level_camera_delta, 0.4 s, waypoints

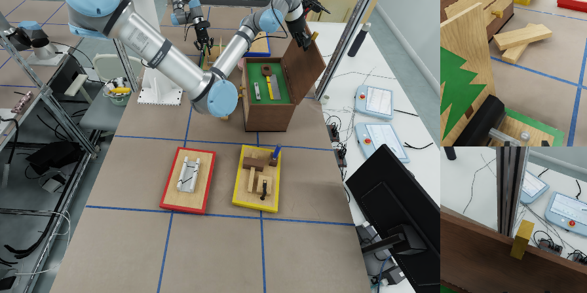R 392 588 981, 51 85 12, 36 -9 -93, 40. L -77 881 1368, 25 71 -66, -93 0 -36, 36. Camera 1006, 1 82 57, 100 -1 0

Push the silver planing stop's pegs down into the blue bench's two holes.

R420618440491432515499 L500500500500500500501
